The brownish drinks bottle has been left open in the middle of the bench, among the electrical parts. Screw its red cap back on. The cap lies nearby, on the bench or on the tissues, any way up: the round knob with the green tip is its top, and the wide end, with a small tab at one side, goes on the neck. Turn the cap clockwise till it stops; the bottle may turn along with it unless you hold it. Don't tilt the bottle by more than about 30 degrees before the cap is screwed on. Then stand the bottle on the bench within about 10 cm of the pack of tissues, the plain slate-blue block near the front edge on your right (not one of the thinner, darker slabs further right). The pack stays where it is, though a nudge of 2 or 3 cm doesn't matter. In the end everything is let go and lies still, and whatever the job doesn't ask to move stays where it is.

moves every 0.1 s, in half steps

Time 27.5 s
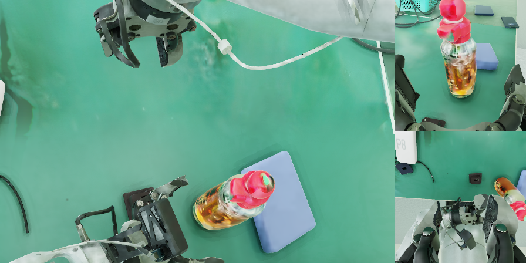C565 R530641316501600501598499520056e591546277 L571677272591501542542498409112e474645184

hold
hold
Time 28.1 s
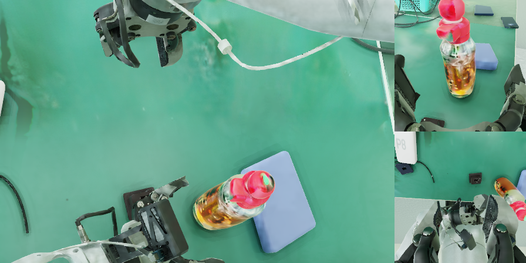C565 R530641316501600501598499520056e591546277 L571677271591501542542498409112e474644184

hold
hold
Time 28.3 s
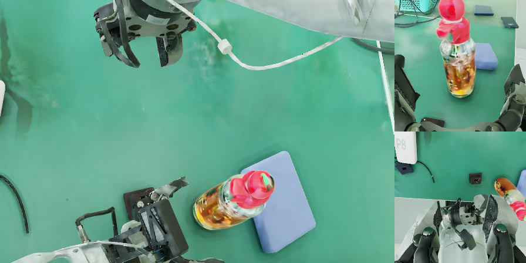C565 R530641316501600501598499520056e591546277 L571677271591501542542498409112e474644184

hold
hold
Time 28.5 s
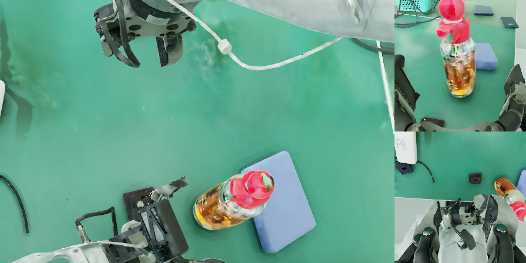C565 R530641316501600501598499520056e591546277 L571677271591501542542498409112e474644184

hold
hold
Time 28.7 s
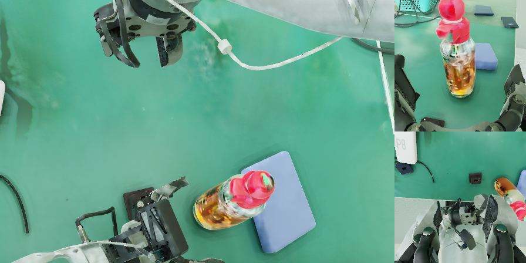C565 R530641316501600501598499520056e591546277 L571677271591501542542498409112e474644184

done
